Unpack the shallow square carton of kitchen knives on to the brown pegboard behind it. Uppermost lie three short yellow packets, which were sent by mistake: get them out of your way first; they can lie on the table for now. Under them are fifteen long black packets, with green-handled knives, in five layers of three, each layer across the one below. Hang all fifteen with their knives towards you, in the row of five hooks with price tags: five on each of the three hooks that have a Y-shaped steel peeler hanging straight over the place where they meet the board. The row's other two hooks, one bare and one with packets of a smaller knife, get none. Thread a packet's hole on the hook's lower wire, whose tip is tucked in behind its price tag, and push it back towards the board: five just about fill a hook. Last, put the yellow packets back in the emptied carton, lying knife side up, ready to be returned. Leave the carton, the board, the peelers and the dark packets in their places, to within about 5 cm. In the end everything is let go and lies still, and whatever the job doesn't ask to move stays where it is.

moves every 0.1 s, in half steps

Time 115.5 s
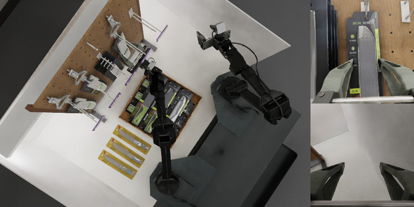C587 R561792356458556572411491456069 L463769327428452550557501582053

L537504476
L558516476492506498500
L578516480483512497500
L580526488472518494500
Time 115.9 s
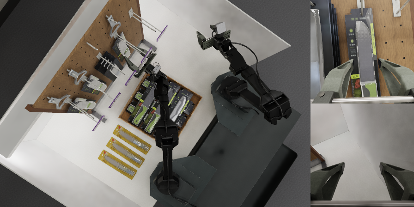C587 R561792356458556572411491456069 L471776324429457556559507580053

L572532489466520492500
L566536487463522491500
L558538483461522492500
L557538477460522490500
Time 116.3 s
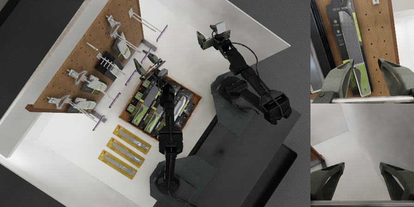C587 R561792356458556572411491456069 L481785322435476572570520569053

L556536472460522490500
L556536468460522490500
L555538464460524490500
L553538457460524490500
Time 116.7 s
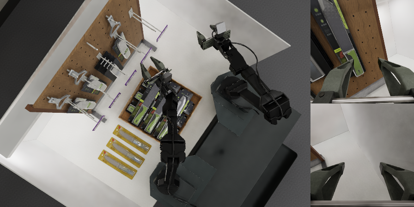C587 R561792356458556572411491456069 L490793316445499583579531553053

L552538451460524490500
L553538446462524489500
L553538443462526489500
L554540440462526489500
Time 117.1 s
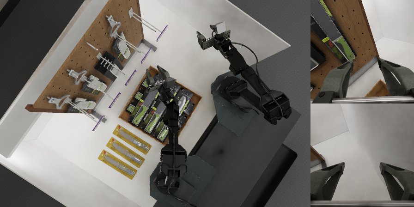C587 R561792356458556572411491456069 L497799308458523588587536533053

L552542437462526489500
L553542436462528489500
L555546435462528489500
L537530454476520492500
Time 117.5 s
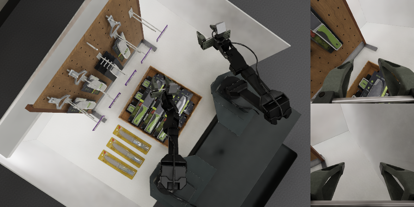C587 R561792356458556572411491456069 L506806298473544586593535511053

L536534452476518492500
L538542446471522493500
L530536454477518494500
L530538451478518493500
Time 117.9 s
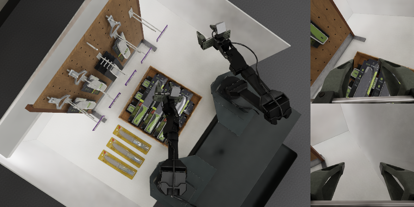C587 R561792356458556572411491456069 L512811291485556581595532495053

L532544443474520493500
L527540451477516494500
L528540448477518494500
L532548440473520492500
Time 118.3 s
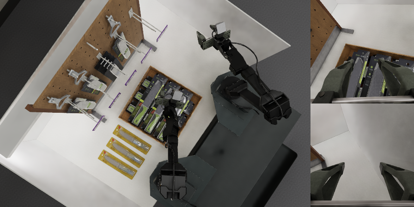C587 R561792356458556572411491456069 L518817283497567574594526480053

L528544445476518492500
L529544442476518492500
L532550436474520493500
L531546441476518492500
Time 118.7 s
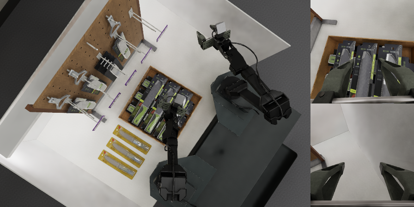C587 R561792356458556572411491456069 L524824274508577563592519465053

L532548440477516491500
L531550439476516489500
L531548439476516489500
L521538452481510493500
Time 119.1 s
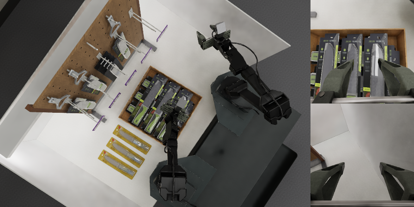C587 R561792356458556572411491456069 L529829266518583553588510454053

L513542458485508496500
L512544461485506496500
L511546462484504494500
L510540465485504496500
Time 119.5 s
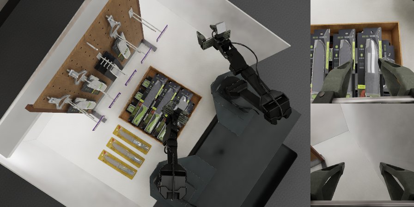C587 R561792356458556572411491456069 L531833263522585549587506450053

L508536468488504496500
L505534471489504498500
L505532471489502498500
L505534471489502498500
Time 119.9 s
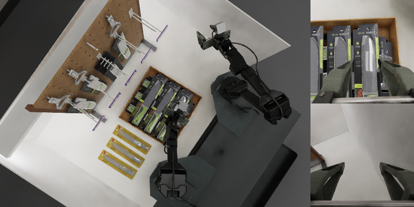C587 R561792356458556572411491456069 L532836260524586546585504448053

L505534471489502498500
L504530473489502498500
L503526476489500498500
L501522480492500498500
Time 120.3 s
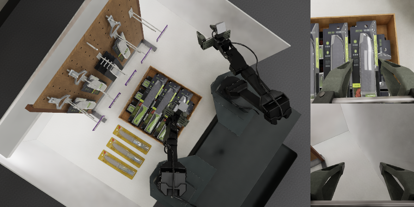C587 R561792356458556572411491456069 L533837259525586544585502447053

L501518480493500500500
L500518481493500500500
L501518480493500500500
L501514487
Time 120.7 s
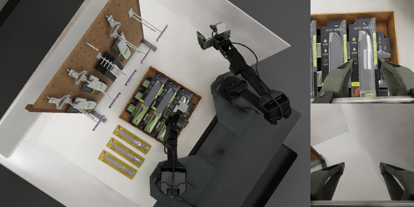C587 R561792356458556572411491456069 L533839258525587542585501447053

L502510492
L501506494
hold
hold
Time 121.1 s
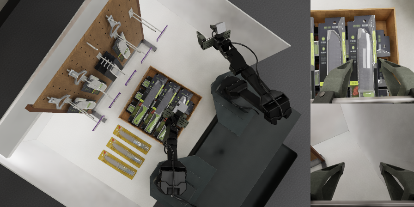C587 R561792356458556572411491456069 L533840257525588541585500447053

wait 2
L503514501500500493500
L504528502501498487500
L501536504502494484500
L497534507502490484500
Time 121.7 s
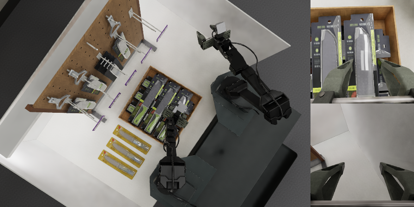C587 R561792356458556572411491456069 L534845257530586542584496446053

L498528504499492488500
L497524502500494493500
L497514502
L499512498
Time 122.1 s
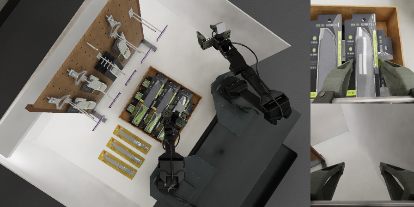C587 R561792356458556572411491456069 L534847258533584544585494448053

L498510497
L497510495
L497510495
L497510495
L497510495
L497510495
L497510495496500501460
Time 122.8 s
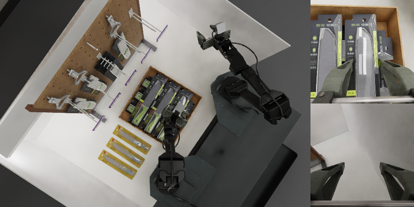C587 R561792356458556572411491456069 L534847258533584544585494448047

L497510495496500501460
L501510494497500499460
L503510493498500501462
L503510493498500501462
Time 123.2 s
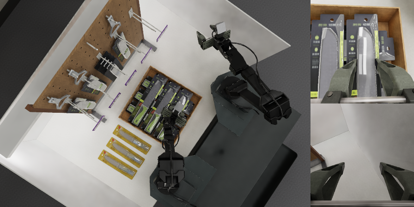C587 R561792356458556572411491456069 L533847259532584544586494449038

L503510493497500499462
L503490493
L502472492
L503444493
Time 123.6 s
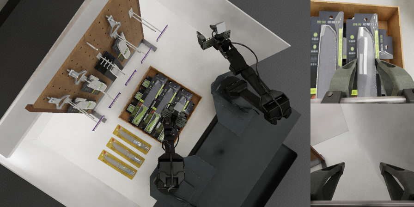C587 R561792356458556572411491456069 L533846257532585542587491451038

L503416501504504502490
L503432505505506504490
L502462506505508504490
L501480509507506503490
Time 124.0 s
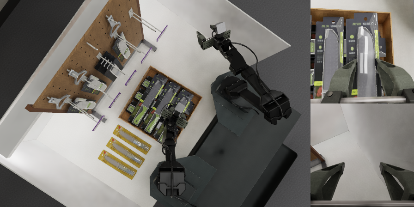C587 R561792356458556572411491456069 L533838256532586541586492450038

L502480513507504500490
L502480513507502500490
L502482513
L499486510
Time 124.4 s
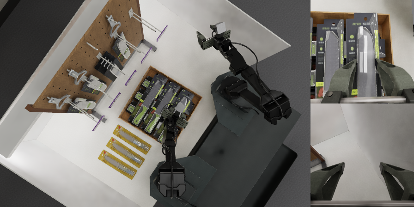C587 R561792356458556572411491456069 L534837256532585542586493449038

L501490509
L502494506
hold
hold
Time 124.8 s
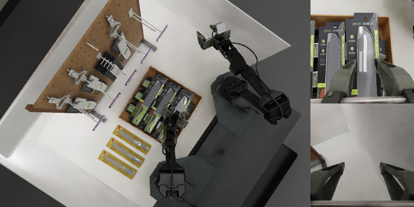C587 R561792356458556572411491456069 L534836257532584543585493448038

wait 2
L487486502501492504490
L474470505504484509490
L454462506511476517490
L441460505516470521490
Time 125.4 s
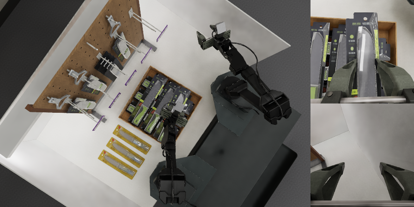C587 R561792356458556572411491456069 L528830259522584550591501458038

L433464496519468521490
L428466493522468522490
L426464489524468522490
L424464486526466521490
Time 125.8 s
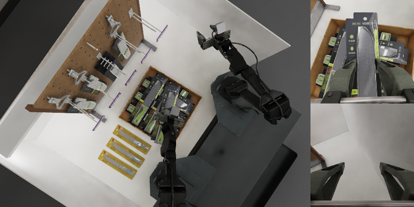C587 R561792356458556572411491456069 L517822260501576565596518478038

L420464481528466520490
L420464476529468519490
L419464472530472521490
L419464468530472521490
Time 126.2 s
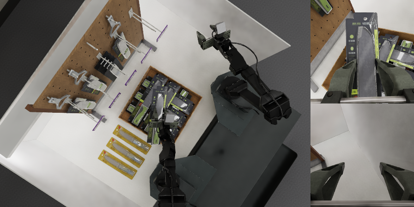C587 R561792356458556572411491456069 L504814257480561577595530501038

L421466464532472520490
L421468461531472518490
L445480472520482513490
L447482468519482511490
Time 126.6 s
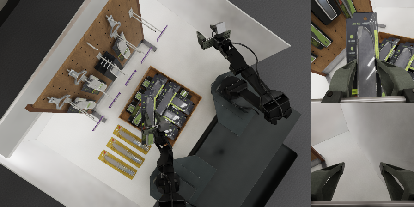C587 R561792356458556572411491456069 L493806253464543583591537520038

L441478462523478513490
L452486467518482509490
L448484465521480510490
L443478461525478510490
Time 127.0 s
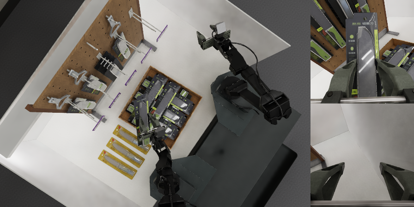C587 R561792356458556572411491456069 L485800248453528584585538536038

L453486469517482508490
L452488467517482508490
L445484464523478506490
L433478460530474506490
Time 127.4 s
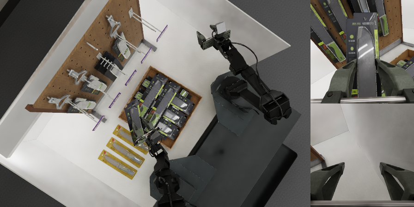C587 R561792356458556572411491456069 L476794244442511580578534552038

L432476463533474507490
L435476466535474506490
L437474470535476503490
L437472477535478503490
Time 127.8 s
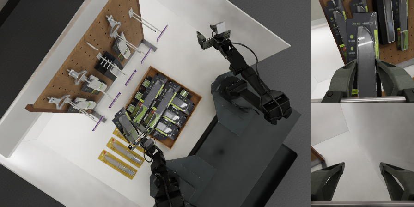C587 R561792356458556572411491456069 L464787239430491571568520570038

L435468481538478503490
L436464487538482503490
L437466491535484503490
L445460500526490507490
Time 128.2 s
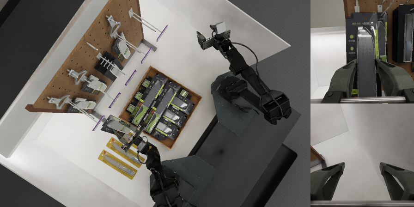C587 R561792356458556572411491456069 L454778238423474559560504580038

L453458509518494509490
L462456515513498513490
L464454519513498516490
L473460513508500512490
